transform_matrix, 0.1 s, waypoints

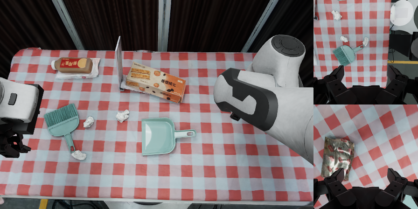R 500 -323 137, 0 0 -100, -90 44 0, 85. L 332 248 323, 1 1 -100, -100 0 -1, 85. Camera 176 -57 872, 40 1 -92, 4 -100 1
right matrix: -0.440 -0.898 0.002 0.500 -0.898 0.440 -0.005 -0.323 0.004 -0.004 -1.000 0.137; gripper: 0.085
left matrix: 0.005 -1.000 0.007 0.332 -1.000 -0.005 0.009 0.248 -0.009 -0.007 -1.000 0.323; gripper: 0.085

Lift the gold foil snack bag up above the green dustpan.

right matrix: -0.540 -0.842 -0.005 0.543 -0.842 0.540 0.002 -0.343 0.001 0.005 -1.000 0.091
